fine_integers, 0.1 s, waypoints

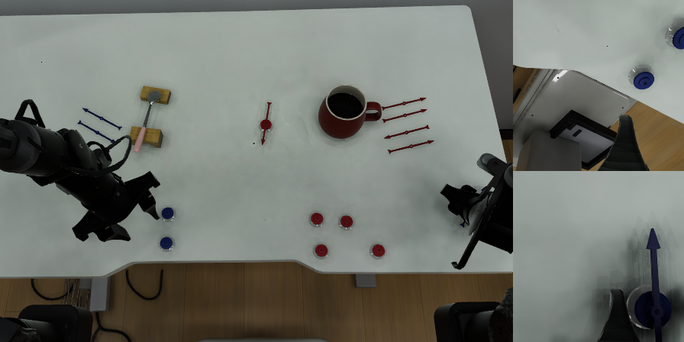R 234 -403 17, 37 -31 -88, -62 -78 1, 42. L 193 202 106, -13 -25 -96, 58 -81 13, 51. Camera -1 5 855, 35 0 -94, -2 -100 -1
23402,-40311,1691,27275,-9444,6901,4223,19284,20184,10570,27955,8739,-3004,5116

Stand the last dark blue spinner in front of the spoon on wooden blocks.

23420,-40286,1667,27435,-9396,6938,4192,19225,20185,10593,27921,8824,-3008,5166
